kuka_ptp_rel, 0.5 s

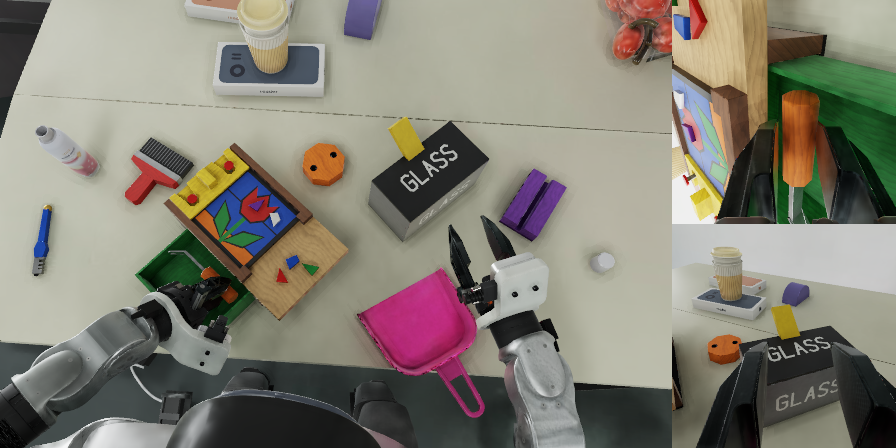R joints 8 -31 -18 -47 41 37 13, 288 -139 181, 89 46 -5, 46 -89 4, 33. L joints 32 71 2 -44 34 -1 -27, 198 151 51, 58 -42 -70, -60 36 -71, 18. Camera 70 -22 728, 34 6 -94, 16 -99 0

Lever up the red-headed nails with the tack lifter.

R: GRIP(34.1)
L: PTP_REL {A1 -2.69, A2 -3.12, A3 -3.82, A4 3.14, A5 3.45, A6 -1.71, A7 0.24}
L: GRIP(0.0)
